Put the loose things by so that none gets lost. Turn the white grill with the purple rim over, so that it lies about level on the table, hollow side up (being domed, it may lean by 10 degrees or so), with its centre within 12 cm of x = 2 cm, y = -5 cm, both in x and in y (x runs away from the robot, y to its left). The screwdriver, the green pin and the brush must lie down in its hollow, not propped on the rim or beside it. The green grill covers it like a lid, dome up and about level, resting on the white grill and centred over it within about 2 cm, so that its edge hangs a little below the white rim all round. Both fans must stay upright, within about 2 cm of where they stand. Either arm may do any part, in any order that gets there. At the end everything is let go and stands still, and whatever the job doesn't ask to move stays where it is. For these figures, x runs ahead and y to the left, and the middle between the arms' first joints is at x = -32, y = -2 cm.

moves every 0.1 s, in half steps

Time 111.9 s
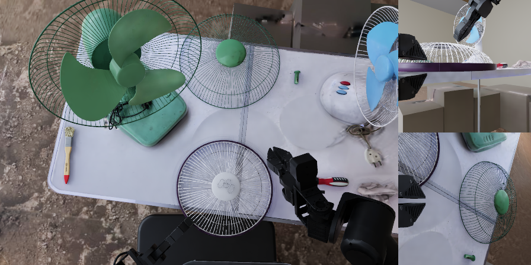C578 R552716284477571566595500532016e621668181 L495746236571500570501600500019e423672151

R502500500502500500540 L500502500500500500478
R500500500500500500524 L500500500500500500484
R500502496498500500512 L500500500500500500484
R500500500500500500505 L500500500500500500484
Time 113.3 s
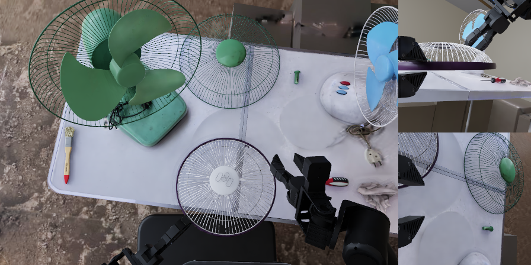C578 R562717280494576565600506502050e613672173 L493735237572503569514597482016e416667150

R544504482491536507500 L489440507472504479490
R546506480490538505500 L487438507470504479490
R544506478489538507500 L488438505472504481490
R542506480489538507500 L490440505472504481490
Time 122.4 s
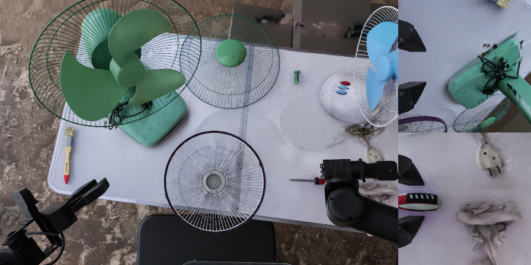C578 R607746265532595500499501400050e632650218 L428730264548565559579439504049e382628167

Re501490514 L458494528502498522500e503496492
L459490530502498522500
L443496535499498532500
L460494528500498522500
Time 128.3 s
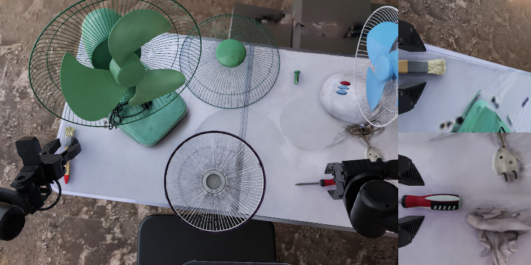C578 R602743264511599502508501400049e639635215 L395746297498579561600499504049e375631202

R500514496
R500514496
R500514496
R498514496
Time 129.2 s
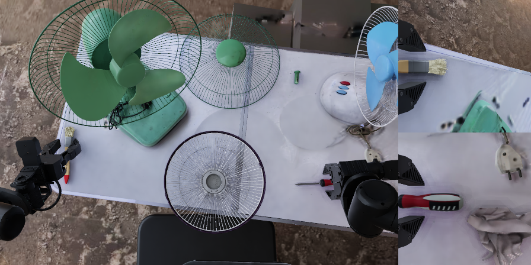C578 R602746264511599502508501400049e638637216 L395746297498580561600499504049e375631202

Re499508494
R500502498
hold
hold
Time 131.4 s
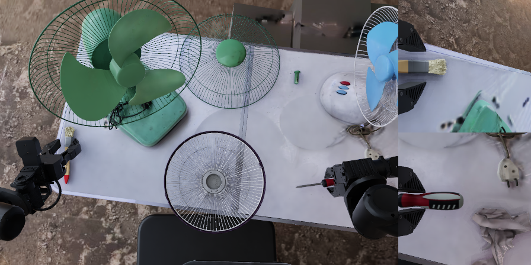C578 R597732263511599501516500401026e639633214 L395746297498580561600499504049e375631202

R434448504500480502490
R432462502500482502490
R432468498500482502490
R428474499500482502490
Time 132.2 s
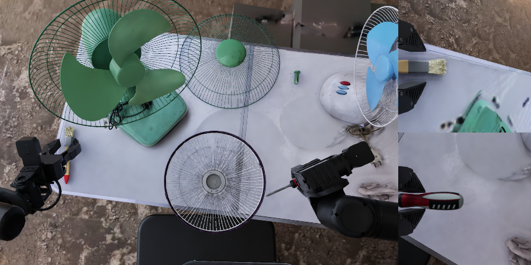C578 R569721263508600504542500409026e631643228 L395746297498580561600499504049e375631202

R424496499500480502490e458494584
R456494502500486500490
R458494502500486500490
R440496500500482500490
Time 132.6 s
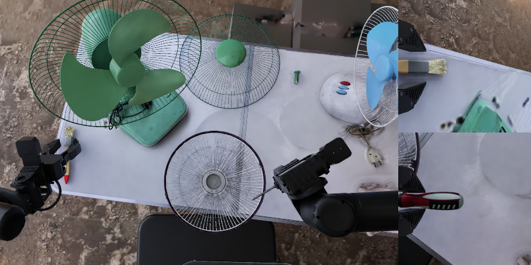C578 R557720263507600504552500415026e624643240 L395746297498580561600499504049e375631202

R426496499500480502490
R456496500500488500490
R458498500500488500490
R442498499500484500490
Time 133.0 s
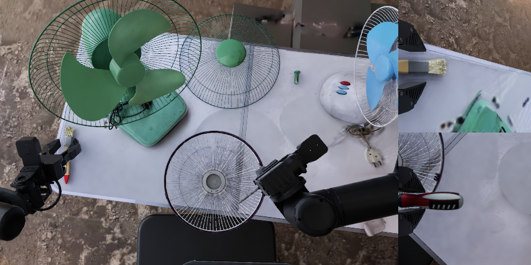C578 R546720263506600505561500421026e615643250 L395746297498580561600499504049e375631202

R428496499500480502490e437490558
R456498500500488502490
R458496504500488500490
R442498499500482500490
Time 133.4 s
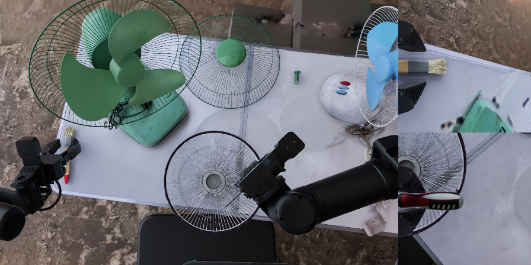C578 R535720262505600505570500428026e605642258 L395746297498580561600499504049e375631202

R426496499500478502490e430484545
R456496500500488500490e453474535
R458500506502488500490
R442512501500484500490
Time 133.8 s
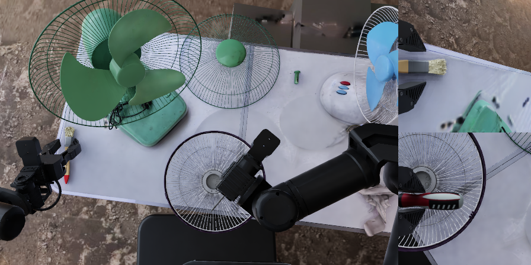C578 R524720262504600505578500437026e595640264 L395746297498580561600499504049e375631202

R444512499500486502490
R458532498500490502490e457496516
R468552497498492500490e461498512
R482542500500492498490
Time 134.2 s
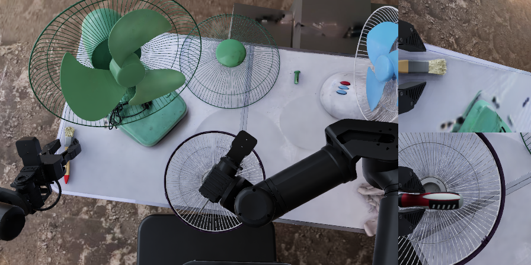C578 R515727262503600506582501443026e586641267 L395746297498580561600499504049e375631202

R494536501
R500538498
R502536498
R502530496e492506501
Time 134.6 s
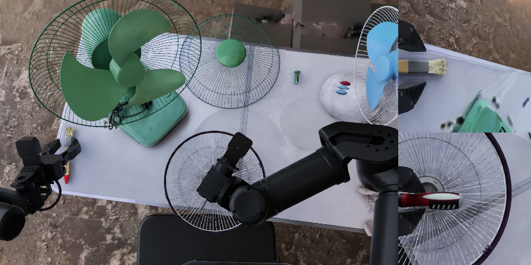C578 R514734262503600506583501444026e584644266 L395746297498580561600499504049e375631202

R500524498e492502501
R502516500
R502514500
R502514496
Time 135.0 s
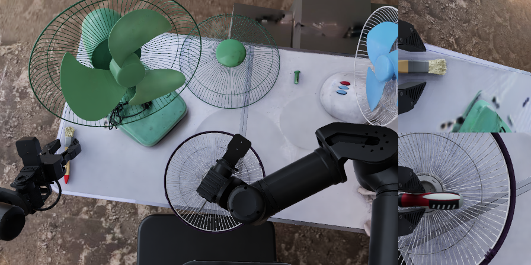C578 R514737263503600506583501444026e583645266 L395746297498580561600499504049e375631202

R500512498
R500512498
R500514498
R500508498
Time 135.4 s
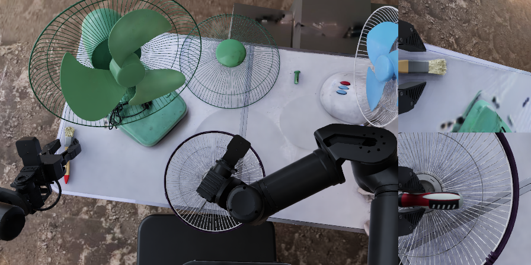C578 R514740263503600506583501444026e583646266 L395746297498580561600499504049e375631202

hold
hold
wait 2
Le502514480
Le506532457
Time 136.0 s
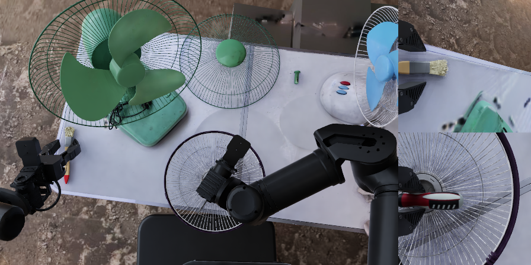C578 R514740262503600505583500444026e583646266 L395746296498580560600500504049e375632201

Le511546445
L505496508e515550448
L505494508e518550452
L503496508e522552456
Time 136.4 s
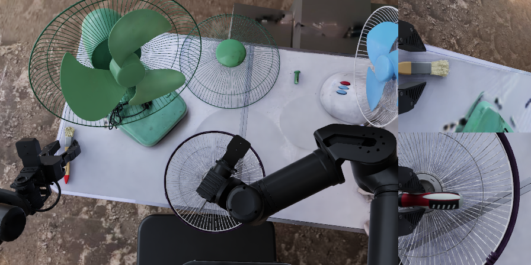C578 R514740262503600505583500444026e583646266 L394747296498580560600500504049e378641190

L503496508e526554459
L503496506e529554461
L503496506e533554465
L503496506e535554469
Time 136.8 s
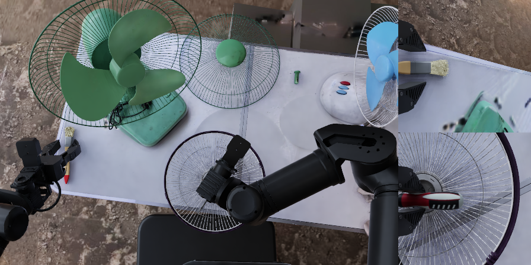C578 R514740262503600505583500444026e583646266 L395747296498580560600500504049e384653181

L503494506e524536482
L501494506
L500496504
hold
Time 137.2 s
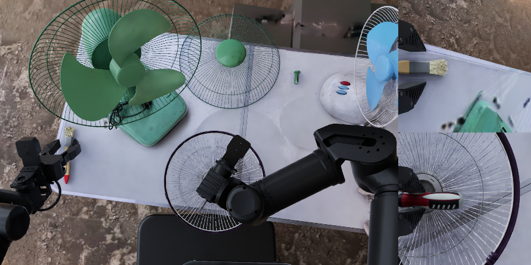C578 R514740262503600505583501444026e583646266 L395746296498580560600499504049e387657179

hold
hold
R500502500500500500517 L500498502500500500460
R500502500500500500517 L500498502500500500460
R502500500500500500515 L500498502502500500460
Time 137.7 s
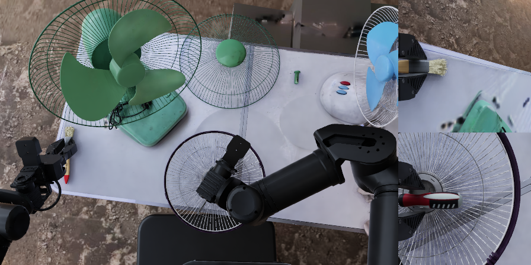C578 R514740262503600505583501444038e583646266 L395746297498580561600499504022e387657179

R502500500500500500507 L500500500500500500478
L500502498500500500478
L500502500500500500478
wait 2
R498472496 L500480496
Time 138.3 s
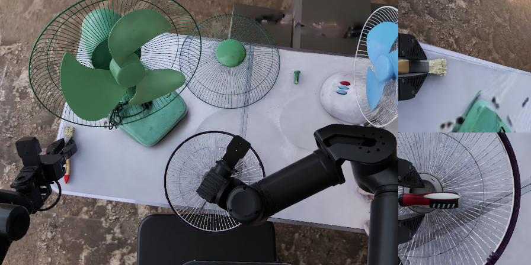C578 R514739262503600505583500444042e583645266 L395745296498580561600499504022e387657179

R493444489 L499460492500502500490
R491420495 L513440489500506500490
R494410499504498500500 L530434481500510500490
R510432521508496499500 L548446479502512502490
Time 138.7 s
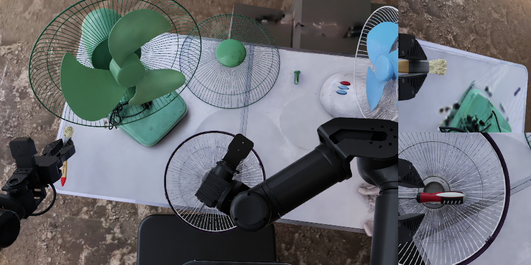C578 R514726260504600506583500444042e583640268 L398736294501580560600499500022e386652175

R523458536510494499500 L558466476500512500490
R532474541508496497500 L560478474500512500490
R538486545508494495500e528454501 L560478478500510500490
R545496554510494495500e532454499 L564484476500510500490
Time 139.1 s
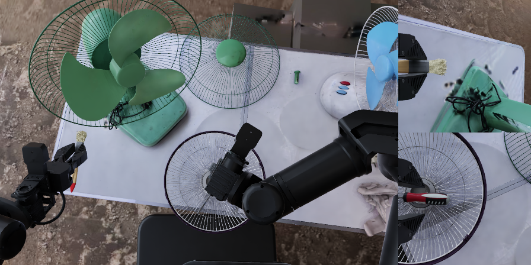C578 R520720269505599512586502449042e589631269 L412729289506579560600499491022e386650171

R550498560512494495500 L568482478500512500490
R536498543510496495500 L546488482500508500490
R536498543510496495500 L548488481500508500490
R543500552510494495500 L558488478500510500490
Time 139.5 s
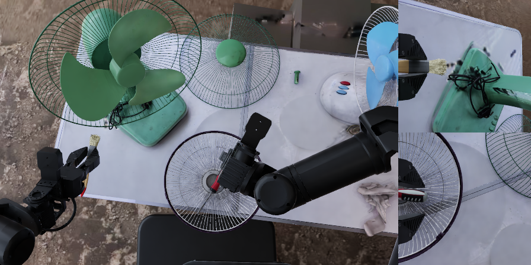C578 R528720278507598519588503453042e595625268 L423726285510579560599499485022e387649169

R552500561512494495500 L572484475500512500490
R536500545508496497500 L548492479498508500490
R538500543508496495500 L551492483500510498490
R543500552510494495500 L561490482500512500490
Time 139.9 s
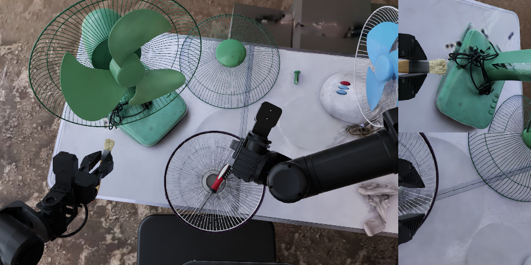C578 R536721287508596526591504458042e601621265 L434724281514579559598499478022e387649169

R552500559512494495500 L574488479500512500490
R536498543508498497500 L553490485500510500490
R538500543508498497500 L553492489500510498490
R543502552510494495500 L563494490500510500490
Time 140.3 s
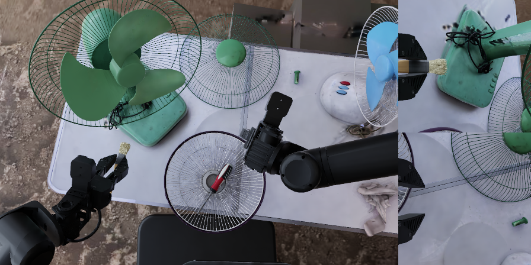C578 R544721297509594532592504462042e606618262 L445722278518579558596500471022e386650173

R554504559511494493500 L577494489498514500490
R536500543508496497500e523504486 L556494493498510498490
R538502541508498497500e525508484 L552494497502510500490
R543506550510496495500 L564498496500512500490
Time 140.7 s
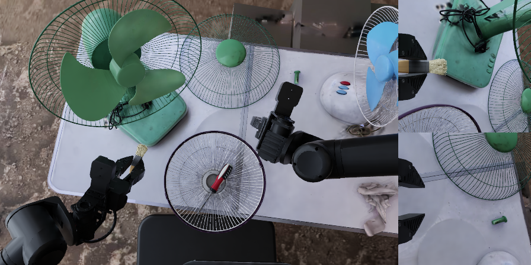C578 R551722306510592539594504466042e611618260 L458722277522580556593499464022e384652180

R549508556510494495500 L578496495500514498490
R536502541508496497500 L554496497500510500490
R538502543508498495500 L556496495500510500490
R543504552510494495500 L566496498502512500490
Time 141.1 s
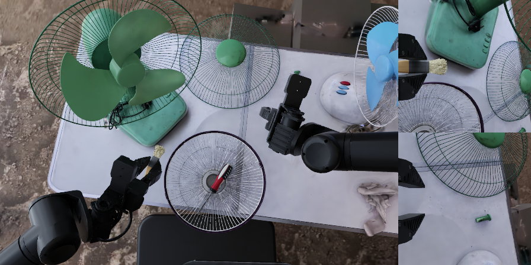C578 R559723316510589545596504471042e613617258 L470721276526580555590500457022e385657190

R554504559512494495500e521508484 L578494495500514498490e525550548
R540502540508496495500e517510486 L554494497500510498490e519536534
R536506537508498497500 L552494501502510500490
R539506551510494497500 L564498498500510500490
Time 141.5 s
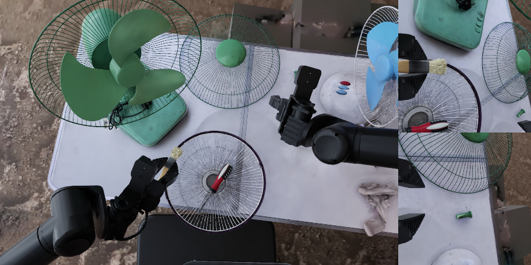C578 R566724325510585551597503476042e616618256 L482720275530580552587500451022e390667197

R553510555510494495500 L578494497500512498490
R540504538508496495500 L552496499502510500490
R538506541508498495500 L552500499500510500490
R539512553508496497500 L562504498500510500490
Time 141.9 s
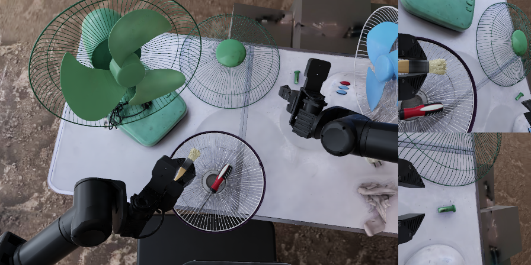C578 R574726335510582557598502480042e617619255 L494720275534580550583500444022e399676203

R548516558510494495500e502520498 L576502497500512498490
R529510533506496495500e504518496 L544502498500508500490
R521524530502500498500 L530518501500506500490
R518536544504498500500 L532536503500506500490
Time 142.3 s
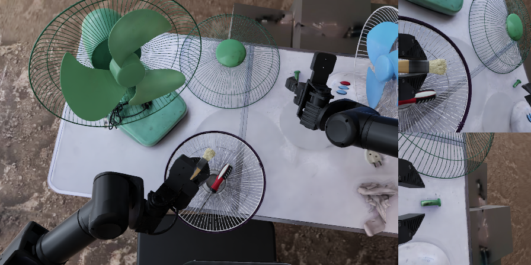C578 R580730343510579560598501483042e616622256 L504723275537579549580500440022e406682207

R521542548504498498500 L540542496498506500490
R513526527 L524524496
R503508508 L512526499
L506534503
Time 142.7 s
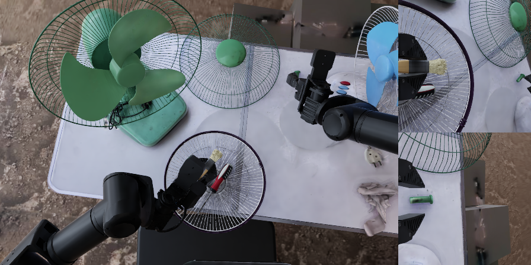C578 R583734348510578561599500483042e612625258 L508729275538579548579500438022e409684208

L504538500
L502532498
L502526498
L502522496
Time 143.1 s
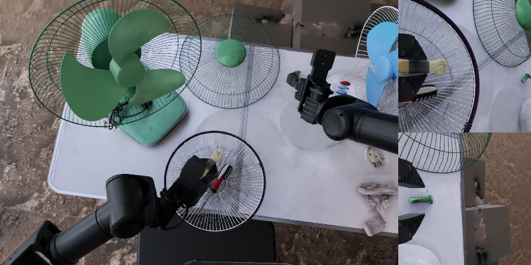C578 R583734348510578561599500483042e612625258 L509734276538579548579500438022e409684208

L500518496
L500516498
L500514498
L500514498
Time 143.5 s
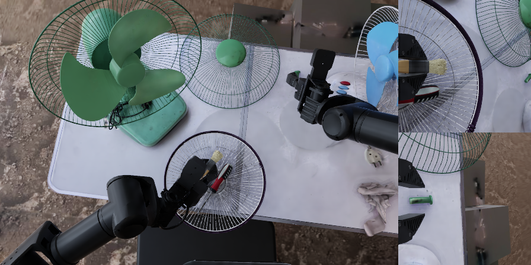C578 R582734348510578561599500483042e612625258 L509737276538579548579499438022e409684207

L502514498
L500510498
L500506498
hold
